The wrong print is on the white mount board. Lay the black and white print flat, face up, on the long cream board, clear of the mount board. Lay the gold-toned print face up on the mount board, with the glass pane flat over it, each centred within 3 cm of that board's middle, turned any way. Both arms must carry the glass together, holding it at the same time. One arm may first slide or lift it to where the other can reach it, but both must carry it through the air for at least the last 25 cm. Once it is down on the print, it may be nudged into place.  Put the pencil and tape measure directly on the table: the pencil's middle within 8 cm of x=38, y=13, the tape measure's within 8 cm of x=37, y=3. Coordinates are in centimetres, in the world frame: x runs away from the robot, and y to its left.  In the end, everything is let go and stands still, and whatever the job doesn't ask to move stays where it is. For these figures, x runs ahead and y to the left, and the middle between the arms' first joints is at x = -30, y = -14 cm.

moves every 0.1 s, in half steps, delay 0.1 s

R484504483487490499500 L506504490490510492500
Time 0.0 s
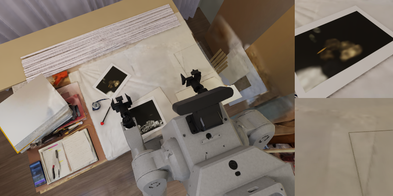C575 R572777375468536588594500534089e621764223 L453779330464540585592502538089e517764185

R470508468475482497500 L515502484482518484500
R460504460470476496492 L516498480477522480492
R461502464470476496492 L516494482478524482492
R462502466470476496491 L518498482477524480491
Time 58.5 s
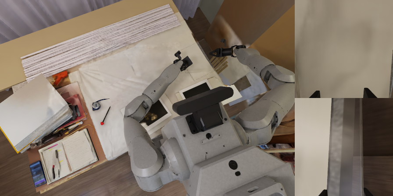C575 R630804428420556521560574531028e680713327 L582797403551573545567433533036e487750293

R548518514502502489490 L511514504
R546518512501502487490 L509512504
R539518510501502487490 L507508503
R534520507501502487490e495512497 L507506503
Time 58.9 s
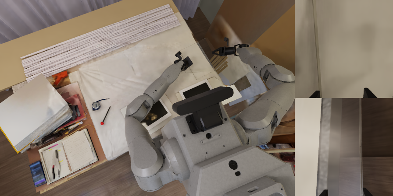C575 R635804430420556521560574531027e679713328 L583799404551573545567433533036e489750294

R536522504501502487490e495512497 L506506501
R534526498501502487490 L504502501
R521526495502500489506
R513528493501500487500
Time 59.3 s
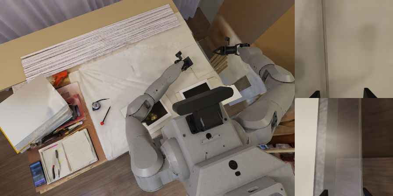C575 R636804431420556522560574530027e678715328 L584800404551573545567433533036e490750294

R510530492501500487500
R510530492501500487514
R513530493501500487509
R503512493
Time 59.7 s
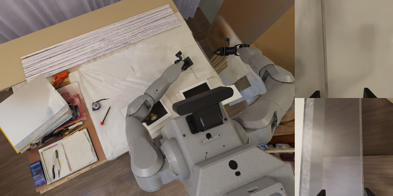C575 R638808430424561522565570531034e678715328 L584800404551573545567433533036e490750294

hold
hold
hold
R499504504 L501506506500502498500
R499510506 L503512514
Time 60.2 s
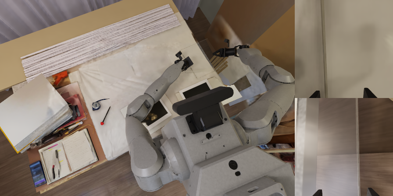C575 R638809429424561522565570530037e678715327 L584800404552573545567433532036e490750294

R498522502 L501516512
R502534498 L503512503
R503538495 L503508497
R506542490 L503504497
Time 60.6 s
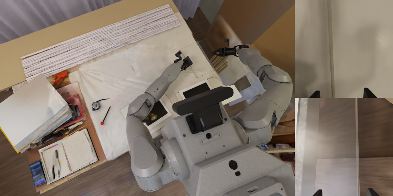C575 R638810432423559524563571531037e676717329 L584802406552573544567433532036e491750295

R504532489 L504502501
R504524489 L504504501
R503524487497500495500 L511504504
R503524487497500495500 L520504508
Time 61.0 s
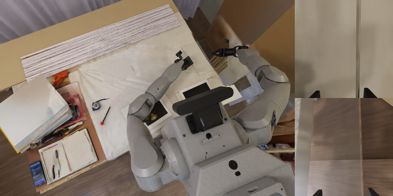C575 R638811432422558525563571532037e674719329 L586802406553572545566432532036e493749296

R503524487497500495500 L527504510
R503524487497498495500 L529502510
R499512488497498495495 L522502505
R495500489497498495495 L513502503
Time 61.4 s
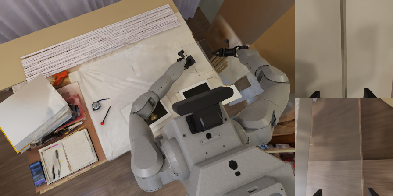C575 R639812432422558525563571531036e675719329 L590802408552573544566432532036e497748298

R498480492497498495492 L502500500500500502496
R495464495495498497495 L498498498
R484450493498500498492 L502490502500500500493
R478440495500500502492 L513480503502500498495
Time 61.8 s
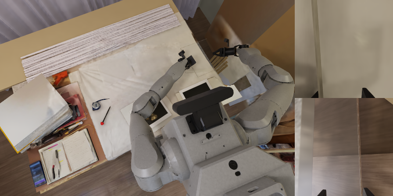C575 R638809431426563523567568530030e678715328 L590804408550575543569435533032e498748298

R474446495502498508495 L520474506
R474452494501498506492 L531458503505502493492
R457448491499498506492 L533448501503502495495
R455440490500496508495 L533438501503502495495
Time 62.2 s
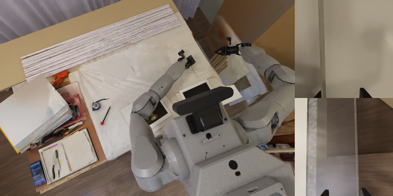C575 R639802430428565525569566529026e684709325 L589802408549575543569436533029e498748298

R451440490500494510495 L533430503503502495495
R449460491499494513506 L531446501503500495506
R448478489499492513500 L529464500505500493500
R448488489499492513500 L528476498505500493500
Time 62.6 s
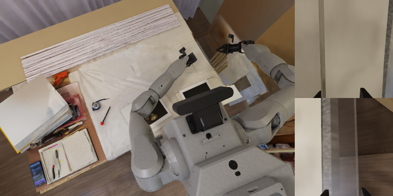C575 R640795430429565526570565528026e688704323 L589796409548576543570437533030e497747300

R448490489498492511500 L528478498505502493500
R448490489499492513500 L529476500505502493500
R448490489499492513500 L529476500505502493500
R448490489499492513500 L531476499503502493500
R450490489499492513500 L531476499505502493500
R439482473499492513500 L510470481505502493500
R427474457499492513500 L490466463503500493500
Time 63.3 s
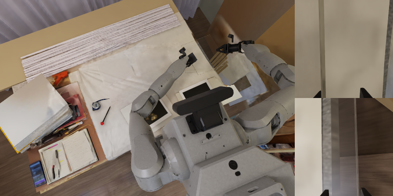C575 R639794430429565526570565529026e688703322 L589795408548576544570437534030e495747299

R413472441496492511500 L476466448502500491500
R411474434498492511500 L474472440502502491500
R424480445498492511500 L488476456504502491500
R424482445498492511500 L488476456504500491500
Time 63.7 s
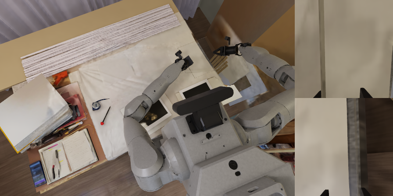C575 R630792421428565525569566530026e693698319 L579793399548576544569437534030e484751291

R419482440496492511500 L482476449503500493500
R411480434496492511500 L477474444503500493500
R411482432496492511500 L475478442502502491500
R413482429498492511500 L475478442504500491500
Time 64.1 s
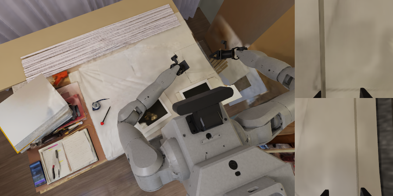C575 R622791413428565524569565530026e695695316 L572792391547576545569437535030e475753285

R413482429498492511500 L475480442502500491500
R414484427496492511500 L474480440502500491500
R414484425496492511500 L474480440503500493500
R414484425496492511500 L475478442503500493500
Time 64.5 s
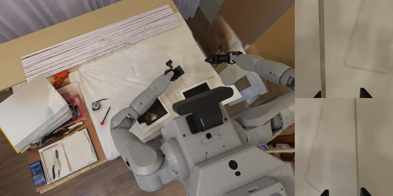C575 R612790403428565524569565531026e697692314 L562791380546576546569437536030e464755275

R414484425496492511500 L475480442502502491500
R412482425496492511500 L472480441502502491500
R414482425496492511500 L474480440502500491500
R416482425496492511500 L474480440502500491500
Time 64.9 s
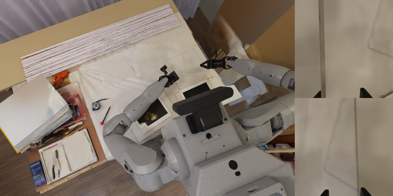C575 R602789393428565523569565532026e698691313 L553790370546576546568437536030e454754265

R415484423496492511500 L474480440504500491500
R416484425496492511500 L475482442504500491500
R416484425496492511500 L475482442502502491500
R413484423496492511500 L473482443503502493500
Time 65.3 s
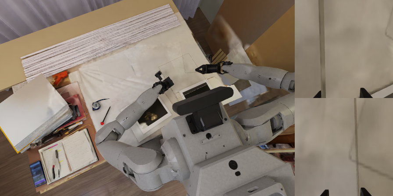C575 R591789382427565522568565533026e698691312 L542790357545576547568436537030e444752253

R414482425496492511500e497528495 L473484443503502493500
R415484423496492511500e494532493 L472484441504500491500
R414486417496492509500 L472486439502500491500
R416492410494492510500 L472488439503502493500
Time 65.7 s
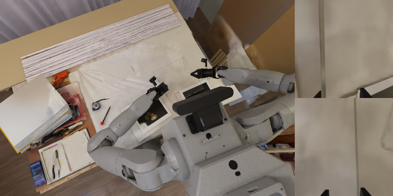C575 R582788374427564522567566534026e698694312 L534789349545575548567436538029e436748243

R417492414494492510500 L474488440503502493500
R415484421496492511500 L473486443505500493500
R416482425496492511500 L473484444505502493500
R415484421496490511500 L475484442503502493500
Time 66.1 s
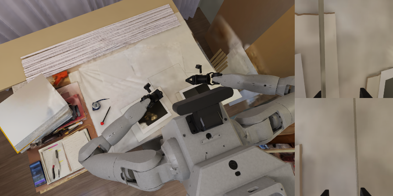C575 R573789363427565521568565534026e697698311 L524790337544576548567437539029e427742231

R415486421496490511500 L474486440503502493500
R419484420496492511500 L477488442503502493500
R418484418496492511500 L477488442504502491500
R418484418496492511500 L476486440504502491500e477456431
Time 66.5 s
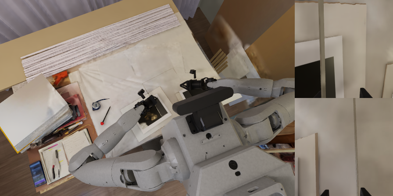C575 R563790354427565520567565535026e694705311 L514791327543576548567437539029e420733220

R417484420496490511500e477560489 L477486442503500493500e479456433
R419484420496490511500e474562485 L478488439502500491500
R421486413494490510500 L478488437502502491500
R420482417496492511500 L477486442505502493500
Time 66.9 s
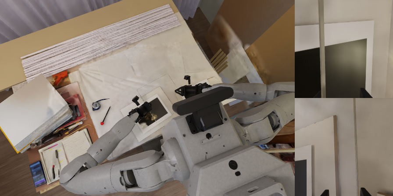C575 R553792343426565519567565536026e690714310 L505792316543576549566437541029e415723208

R421480421496492511500 L477484444505502493500
R419482420496492511500 L479486441502502491500
R423482421494492512500 L482486445502502491500
R423488421496492511500 L482490445503502493500
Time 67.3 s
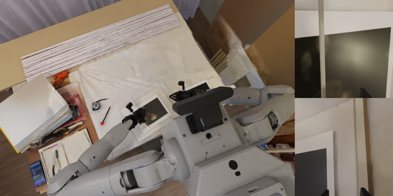C575 R542793333426565518566565537026e685724308 L495793305542576549566437541029e410709200

R423492423496492511500 L482494447505502493500
R431500431496492511500e461562472 L490506455504504491500
R442508441496492511500e467554471 L499512467504504491500
R461510453494492510500 L517510486504504491500
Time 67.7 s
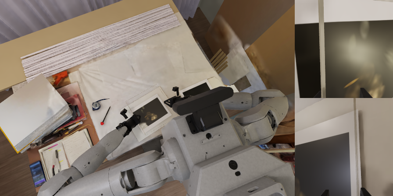C575 R533797323426565517566566537026e679734305 L486797295541576549566437542029e407698195

R472504465494494510500 L528502498504504491500
R479496480498494511500 L529500502504504491500
R482496484498494511500 L525502503506504490500
R487498487496494509508 L518502498504504491514
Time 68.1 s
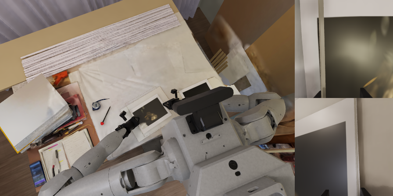C575 R532801322425564516565566538025e677737303 L485801294542576550565437542029e408699195

R494500493495496507500 L511502495505504493500
R499500496497496505514 L498500490503502493500
R502500498 L481506480501500496493
R500500498500498502494 L469504472500500498495
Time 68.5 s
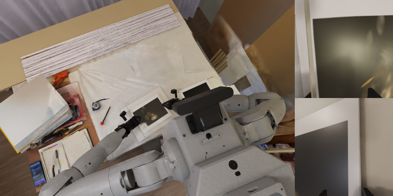C575 R532802322423562514562569538033e677737303 L486801294546573551563433538041e408698195

R500502498500500502492 L460502468498500500495
R500498498 L466498477
R502496500 L476496485
R507496505 L488494490
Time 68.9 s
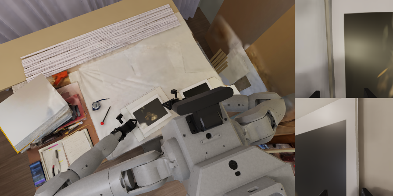C575 R532802322423562513562569538028e678736303 L480801289546573550564433538036e406692193

R512496508 L494492493
R522496516 L497488495
R531498520 L494484493
R532484524500500500505 L492478492
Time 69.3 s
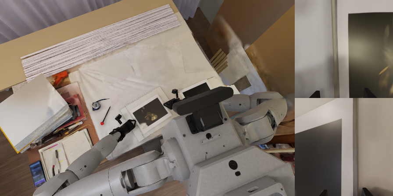C575 R534802322422561513561570538028e679734304 L479800288546573550564433539036e406690193

R534476523500500498505 L490474492
R530446522500500500508 L483458489500500500506
R527426521502500500505 L481446488500500500506
R518444515e524468499 L483462489
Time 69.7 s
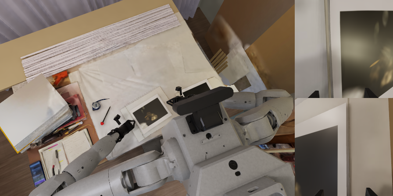C575 R540795325422561512561570537036e684728305 L477794287547573550563433539039e405684192

R508478510e511490493 L491484496
R503504497
R501508487
R501504496
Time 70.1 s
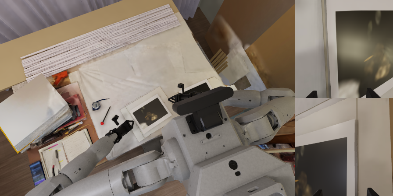C575 R541789328422561514561569538037e687724305 L475791286546573550564433539040e404678192

hold
hold
R515490523 L478500501502510510500
R529478547 L458500503505522521500
R526482543 L462498504504516518500
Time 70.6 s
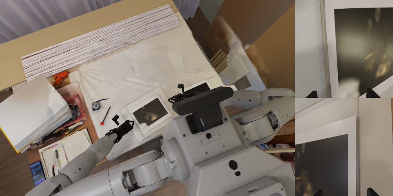C575 R542789328421561512560570538037e687723305 L475790285547574548567435535040e404677192

R529478557504502499507 L452498505502514518500
R531474555500500500507 L449498501503522522500
R523480540500500500505 L459500501504516518500
R530478551504502499505 L454498506504514518500
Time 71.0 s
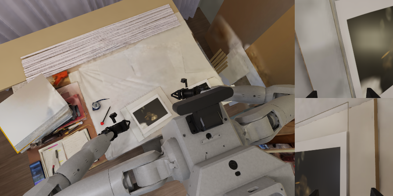C575 R547785337422561512560570538043e690716308 L467790286543579544579443523040e404674192

R531474555 L451498503503522522500
R524478544 L462498502502516518500
R530478553 L454496506504514518500
R531474555 L451498503504522520500
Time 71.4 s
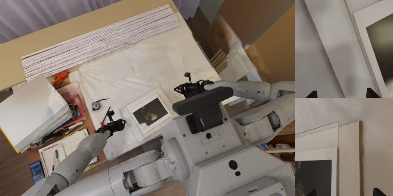C575 R552781345422561513561570538047e693710309 L460790287538583541587453513040e404671192

R524480542 L459500501502518516500
R528476551502500498507 L454496504502514518500
R530474553500500500507 L451496503505520521500
R522478544 L462498502503516516500
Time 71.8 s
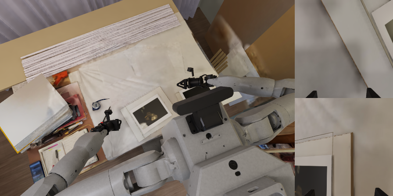C575 R557778353422561512560570538051e694705311 L452790287534586538593464500040e404670192

R514488528 L456496504502516518500
R504496507 L449498503503522522500
L440496505506528525496
L435496504506526527500
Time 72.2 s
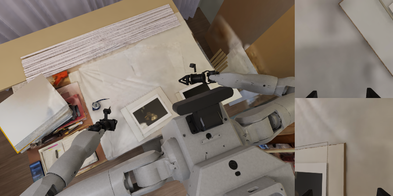C575 R560776359422561514561569538053e695702311 L442789289526590536596479482040e404667192

R498496500 L437496502504526528500
L441496503503526524500
L461498500501514514500
L465506500500508510500
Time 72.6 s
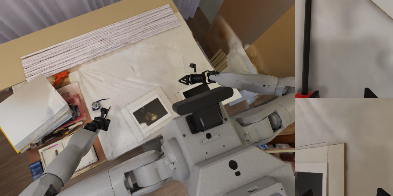C575 R560776358422561514561569538053e695702311 L433788290518592535594494467037e404665193

L469512499502508510500
L471514500502510508500
L476516501501504504500
L486516501
